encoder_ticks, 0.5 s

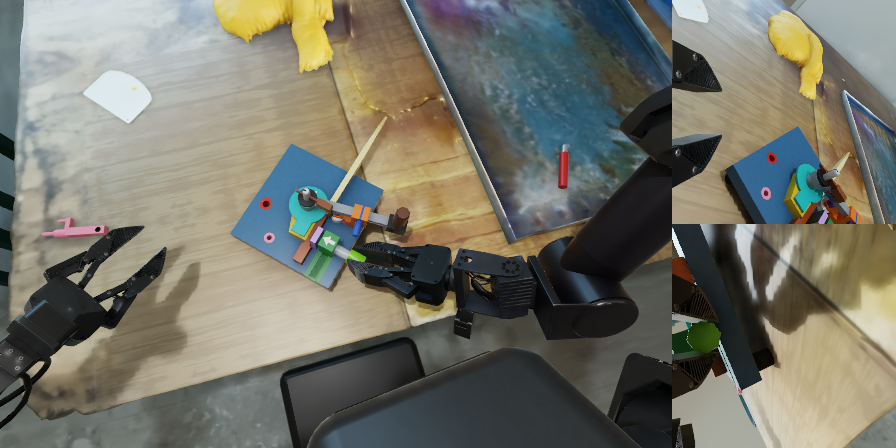R joints 64 -148 3 -141 99 60 27, 302 -36 68, 49 76 -43, -67 64 37, 27. L joints 149 60 118 -134 44 -19 -3, 383 279 171, 67 -56 -49, -74 -46 -49, 40. Camera 170 38 709, 31 -8 -95, -25 -97 0
2782,367,2087,445,3180,2727,2358,27,3745,2736,3391,528,2554,1828,2010,40

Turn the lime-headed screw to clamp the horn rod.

2771,411,2089,439,2911,2722,2024,0,3745,2736,3391,528,2554,1828,2010,40
